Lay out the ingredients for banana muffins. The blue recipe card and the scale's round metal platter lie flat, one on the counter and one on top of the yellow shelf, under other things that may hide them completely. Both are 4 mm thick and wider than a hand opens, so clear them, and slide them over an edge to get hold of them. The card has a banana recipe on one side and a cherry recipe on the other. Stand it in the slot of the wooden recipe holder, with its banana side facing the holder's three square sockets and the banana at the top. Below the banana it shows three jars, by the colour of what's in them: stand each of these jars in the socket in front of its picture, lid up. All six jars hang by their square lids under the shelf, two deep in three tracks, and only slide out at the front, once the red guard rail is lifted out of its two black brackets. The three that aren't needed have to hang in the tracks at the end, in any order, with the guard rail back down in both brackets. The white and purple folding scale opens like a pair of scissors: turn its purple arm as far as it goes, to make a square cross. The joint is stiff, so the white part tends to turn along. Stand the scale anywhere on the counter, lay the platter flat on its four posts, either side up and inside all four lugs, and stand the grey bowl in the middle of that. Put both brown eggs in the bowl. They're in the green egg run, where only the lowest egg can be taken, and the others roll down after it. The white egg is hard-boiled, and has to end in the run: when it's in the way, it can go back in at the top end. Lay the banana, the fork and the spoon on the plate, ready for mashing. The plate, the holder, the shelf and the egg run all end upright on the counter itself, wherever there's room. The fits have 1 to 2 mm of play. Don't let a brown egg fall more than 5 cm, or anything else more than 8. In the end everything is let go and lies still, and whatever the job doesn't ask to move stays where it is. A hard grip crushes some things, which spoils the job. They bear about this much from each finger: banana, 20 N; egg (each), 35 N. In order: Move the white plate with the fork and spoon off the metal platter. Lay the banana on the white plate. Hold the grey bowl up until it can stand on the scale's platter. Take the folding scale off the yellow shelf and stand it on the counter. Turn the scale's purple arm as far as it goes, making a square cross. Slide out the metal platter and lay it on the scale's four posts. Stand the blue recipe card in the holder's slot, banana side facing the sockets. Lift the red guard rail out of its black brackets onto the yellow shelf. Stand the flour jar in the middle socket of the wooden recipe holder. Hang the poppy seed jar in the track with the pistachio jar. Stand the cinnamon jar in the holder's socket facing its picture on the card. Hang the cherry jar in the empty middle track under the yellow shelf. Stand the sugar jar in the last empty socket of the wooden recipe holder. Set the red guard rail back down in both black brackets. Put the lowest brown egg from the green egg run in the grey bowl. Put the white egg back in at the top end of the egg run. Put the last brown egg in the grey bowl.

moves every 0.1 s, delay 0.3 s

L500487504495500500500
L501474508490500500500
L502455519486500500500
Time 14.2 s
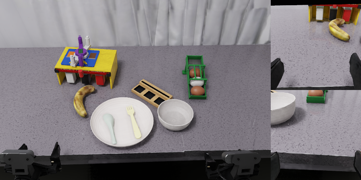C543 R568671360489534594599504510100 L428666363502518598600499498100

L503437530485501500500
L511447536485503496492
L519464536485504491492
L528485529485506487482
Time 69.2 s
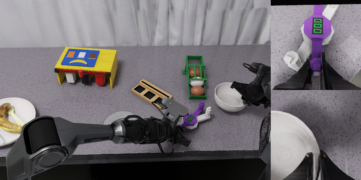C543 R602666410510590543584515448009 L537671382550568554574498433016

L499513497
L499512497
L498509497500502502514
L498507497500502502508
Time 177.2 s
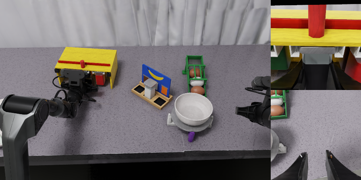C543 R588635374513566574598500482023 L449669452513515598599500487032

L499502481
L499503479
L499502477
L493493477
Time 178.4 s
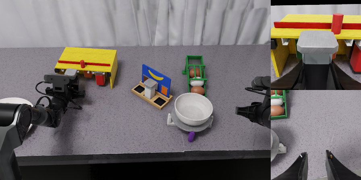C543 R588635374513566574598500482023 L438664439512515598599500488032

L494508502501499500490
L493510502
L494511501
L493511501
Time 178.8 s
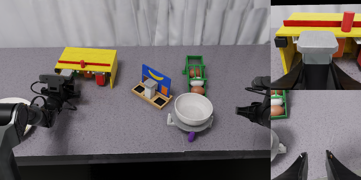C543 R588635374513566574598500482023 L435665439513516598599500487032

L493511501
L495510500
L497507500
L498505500
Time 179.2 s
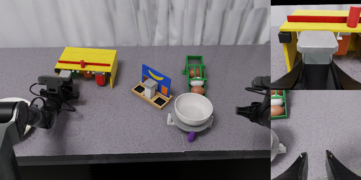C543 R588635374513566574598500482023 L433667440512516598599500488032

L499504500
L499504500
L499504500
L499504500
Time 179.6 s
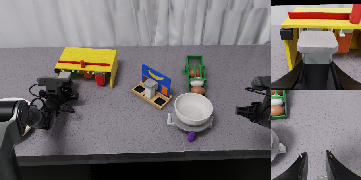C543 R588635374513566574598500482023 L432668440512516598599501488032

L498502500
L498501500
hold
hold
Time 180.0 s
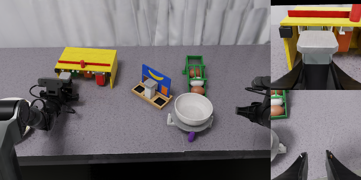C543 R588635374513566574598500482023 L433669440513515598599500487032

hold
hold
hold
hold
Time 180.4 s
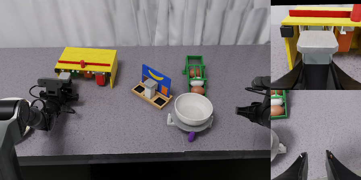C543 R588635374513566574598500482023 L432669440512515598599500488032

L501500502
L502501505
L503501507
L503499509
L503497511
L504497510
L504498507
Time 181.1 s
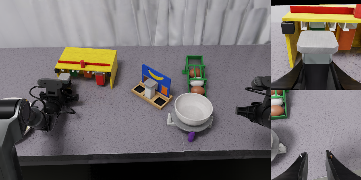C543 R588635374513566574598500482023 L432671441511516598599499489032

L504498505
L504497503
L505496503
L505496503
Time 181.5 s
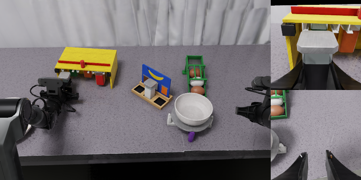C543 R588635374513566574598500482023 L431671442511515598599499489032

L504496503
L504496502
L503497501
L502498502
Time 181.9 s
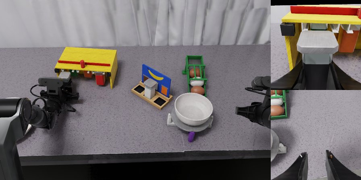C543 R588635374513566574598500482023 L432671443511516598599499489032

L501498503
L501498504
L501500504
L501500503
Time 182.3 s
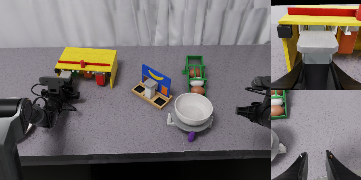C543 R588635374513566574598500482023 L432670444511515598599500489032

L500500503
L500499502
L500498502
L501499502
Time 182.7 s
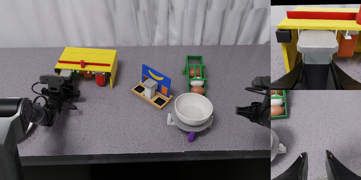C543 R588635374513566574598500482023 L432669445511515598599500489032

L501498503
L501499504
L501500506
L501500508
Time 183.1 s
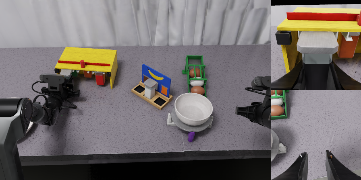C543 R588635374513566574598500482023 L432669445511516598599500489032

L502500509
L501500507
L501500507
L500500507
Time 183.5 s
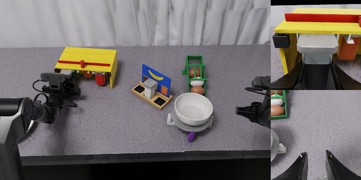C543 R588635374513566574598500482023 L433669447511515598599500488032

L501500507
L501500508
L501499508
L501499507
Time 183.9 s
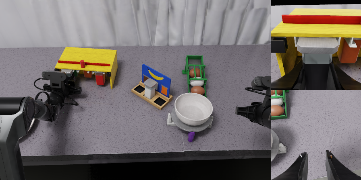C543 R588635374513566574598500482023 L433669450511515598599501488032

L500499507
L500499508
L501499507
L501499505
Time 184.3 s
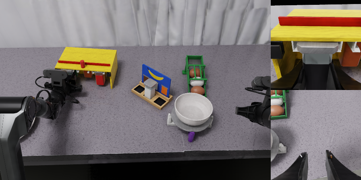C543 R588635374513566574598500482023 L433669452512515598599501488032

L500499502
hold
hold
hold
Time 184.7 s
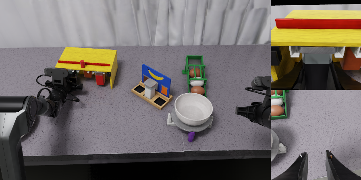C543 R588635374513566574598500482023 L434669455512515598599501488032

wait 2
L499499500500499500507
L500500500
L500500500500500500514
L500499500500500500510
L500500499500500500505
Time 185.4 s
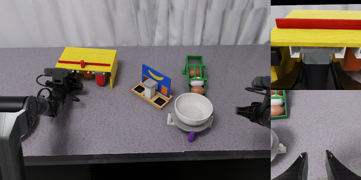C543 R588635374513566574598500482023 L434669455511515598599500489032

hold
hold
hold
hold
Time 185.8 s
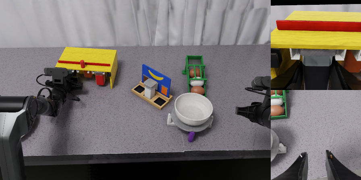C543 R588635374513566574598500482023 L434669455511515598599500489043

hold
L498502493
L496502487
L498502475
L501502465
L501502474
L510501486502500500500
L520501494
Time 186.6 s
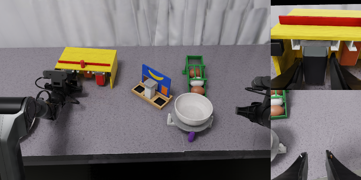C543 R588635374513566574598500482023 L434669448512516598599499488043

L525502496502500500500
L523504496502500500500
L516504498
L513506498
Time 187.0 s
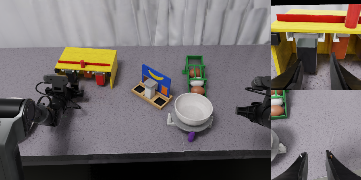C543 R588635374513566574598500482023 L438668444512513598599499488043

L511509499500499500500
L511510499
L510510499
L510510499
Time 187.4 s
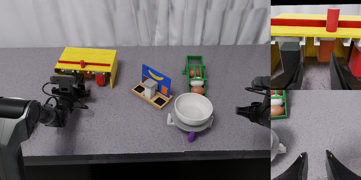C543 R588635374513566574598500482023 L443667444511510599599499489043

L510510500
L508510500499501502500
L506509500
L504508501
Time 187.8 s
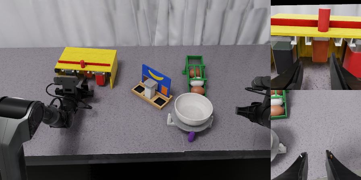C543 R588635374513566574598500482023 L447667443510509599599499490043

L503508501
L502508501
L503507501
L502506501
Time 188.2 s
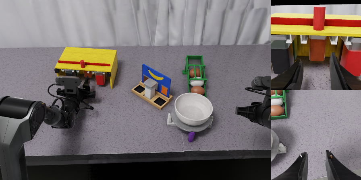C543 R588635374513566574598500482023 L447667443511509599599499489043

L502503500
hold
hold
hold
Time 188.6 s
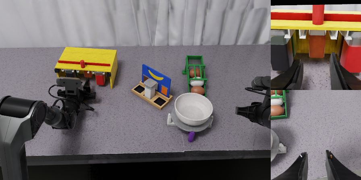C543 R588635374513566574598500482023 L448670443511511599599500489043

hold
L500499505
L499499510
L499498515501501499500
L499500517
L498501519
